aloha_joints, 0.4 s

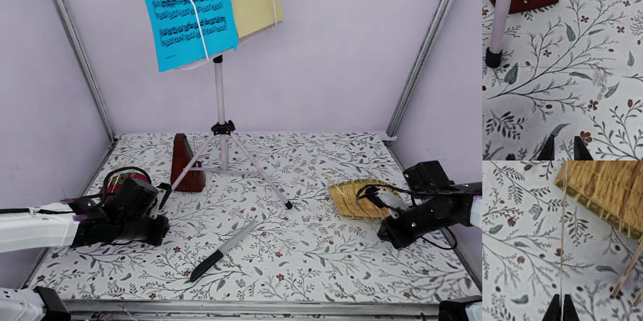R joints 9 63 37 -43 -10 -18, 221 -332 79, 32 22 -92, 49 -87 -4, 1. L joints -41 70 32 -17 -10 -19, 244 227 74, 55 -23 -80, -34 -94 4, 17. Camera -177 8 663, 76 2 -65, 2 -100 -2
[-0.709, 1.230, 0.562, -0.301, -0.173, -0.325, 0.19, 0.165, 1.091, 0.637, -0.755, -0.175, -0.308, 0.01]

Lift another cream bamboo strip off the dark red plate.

[-0.411, 1.220, 0.576, -0.409, -0.082, -0.202, 0.18, 0.153, 1.141, 0.649, -0.702, -0.100, -0.194, 0.00]
